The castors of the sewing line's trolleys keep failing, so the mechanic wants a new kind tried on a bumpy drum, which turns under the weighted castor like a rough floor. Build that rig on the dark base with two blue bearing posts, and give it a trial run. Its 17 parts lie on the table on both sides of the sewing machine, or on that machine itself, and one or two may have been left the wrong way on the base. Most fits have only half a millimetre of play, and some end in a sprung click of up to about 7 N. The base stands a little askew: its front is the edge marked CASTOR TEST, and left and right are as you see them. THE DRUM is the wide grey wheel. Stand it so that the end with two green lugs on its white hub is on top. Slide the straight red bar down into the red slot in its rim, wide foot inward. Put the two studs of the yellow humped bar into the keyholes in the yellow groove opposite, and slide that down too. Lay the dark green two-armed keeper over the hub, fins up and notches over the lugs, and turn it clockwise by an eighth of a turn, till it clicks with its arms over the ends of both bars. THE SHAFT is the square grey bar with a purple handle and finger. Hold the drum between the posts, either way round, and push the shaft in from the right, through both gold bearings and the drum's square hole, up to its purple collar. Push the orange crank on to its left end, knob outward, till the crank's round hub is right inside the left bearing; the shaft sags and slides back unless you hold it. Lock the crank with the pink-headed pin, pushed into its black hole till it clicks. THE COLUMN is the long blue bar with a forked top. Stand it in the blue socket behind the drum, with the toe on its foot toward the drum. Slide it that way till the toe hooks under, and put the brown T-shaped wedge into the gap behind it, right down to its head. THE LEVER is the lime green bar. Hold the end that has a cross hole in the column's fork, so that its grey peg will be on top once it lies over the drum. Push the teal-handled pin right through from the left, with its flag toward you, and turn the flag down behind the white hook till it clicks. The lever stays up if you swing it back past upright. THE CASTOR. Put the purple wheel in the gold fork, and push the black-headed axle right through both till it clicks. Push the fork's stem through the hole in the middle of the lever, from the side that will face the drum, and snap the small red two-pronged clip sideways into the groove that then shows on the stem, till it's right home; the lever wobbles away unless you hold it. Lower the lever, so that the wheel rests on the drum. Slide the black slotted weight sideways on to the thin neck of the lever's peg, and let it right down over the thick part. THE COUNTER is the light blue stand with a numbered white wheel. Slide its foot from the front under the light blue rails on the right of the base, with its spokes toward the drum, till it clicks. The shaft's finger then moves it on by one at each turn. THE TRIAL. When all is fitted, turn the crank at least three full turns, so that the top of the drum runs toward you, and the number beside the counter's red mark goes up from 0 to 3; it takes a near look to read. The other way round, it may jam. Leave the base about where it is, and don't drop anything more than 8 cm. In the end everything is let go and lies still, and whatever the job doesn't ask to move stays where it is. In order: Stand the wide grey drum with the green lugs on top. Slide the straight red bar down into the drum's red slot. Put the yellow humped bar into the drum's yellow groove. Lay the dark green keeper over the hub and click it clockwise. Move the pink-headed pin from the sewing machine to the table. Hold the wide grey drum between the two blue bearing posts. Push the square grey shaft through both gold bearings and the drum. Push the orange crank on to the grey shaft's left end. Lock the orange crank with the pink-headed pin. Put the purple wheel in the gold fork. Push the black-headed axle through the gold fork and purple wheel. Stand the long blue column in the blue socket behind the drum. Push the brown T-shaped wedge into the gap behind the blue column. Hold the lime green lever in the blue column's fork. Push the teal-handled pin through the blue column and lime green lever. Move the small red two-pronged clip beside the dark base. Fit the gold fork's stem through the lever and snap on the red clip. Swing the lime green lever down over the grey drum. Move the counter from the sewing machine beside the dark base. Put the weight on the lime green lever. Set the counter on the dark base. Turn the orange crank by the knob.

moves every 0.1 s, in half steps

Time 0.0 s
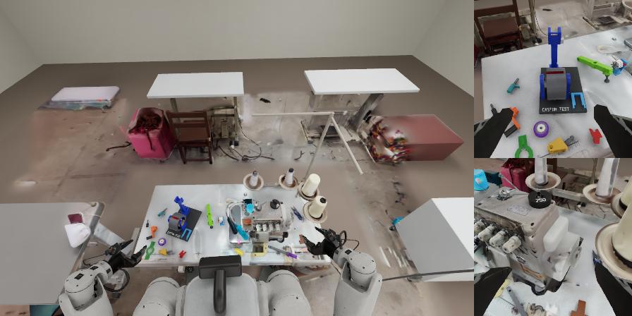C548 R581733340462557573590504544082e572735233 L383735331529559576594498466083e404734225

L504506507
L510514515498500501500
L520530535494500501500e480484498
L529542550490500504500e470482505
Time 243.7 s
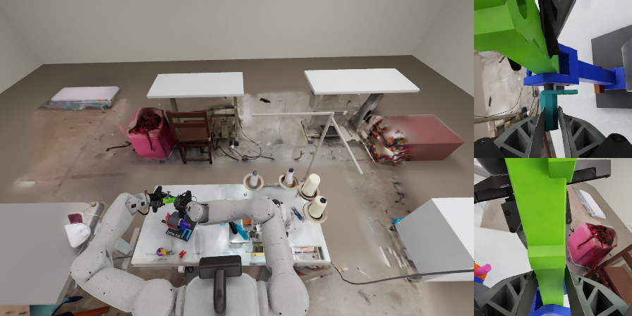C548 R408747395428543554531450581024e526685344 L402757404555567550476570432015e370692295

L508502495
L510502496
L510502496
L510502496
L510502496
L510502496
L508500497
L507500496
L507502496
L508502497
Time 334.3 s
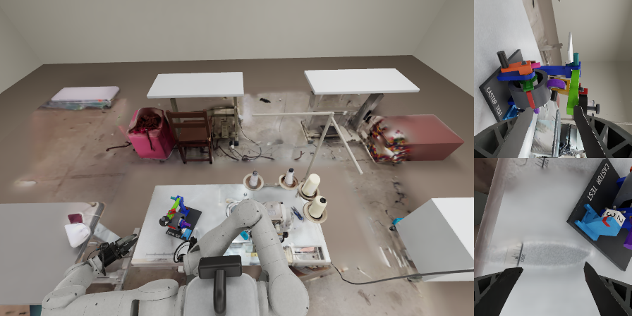C548 R437781338475586545480450584062e513683341 L366759347564522573515402516044e365686266

hold
hold
hold
hold
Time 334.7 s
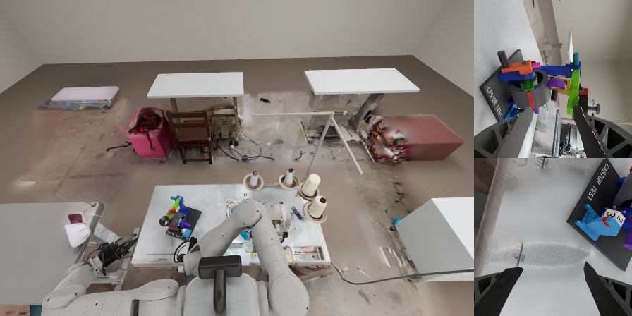C548 R437781338475586545480450584062e513683341 L366759347564522573515402515044e365686266

hold
hold
hold
hold
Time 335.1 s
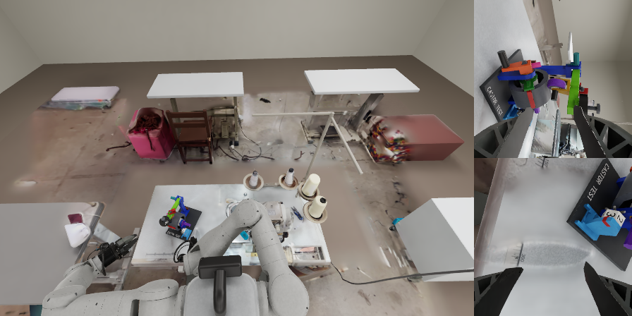C548 R437781338475586545480450584062e513683341 L366759347564522573515402516044e365686266

hold
hold
hold
hold
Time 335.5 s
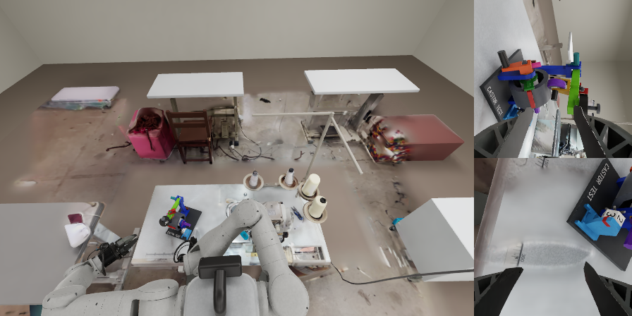C548 R437781338475586545480450584062e513683341 L366759347564522573515402516044e365686266

done
